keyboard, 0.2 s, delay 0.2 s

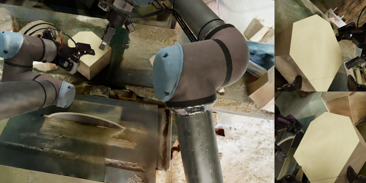R -128 646 596, -50 72 -48, -9 51 86, 88. L -179 634 520, 54 71 45, 78 -63 6, 88. Camera 760, 4 87 50, 100 -5 0

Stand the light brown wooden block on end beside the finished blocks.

R> a3 f2 w1 L> a3 f2 w3 x1
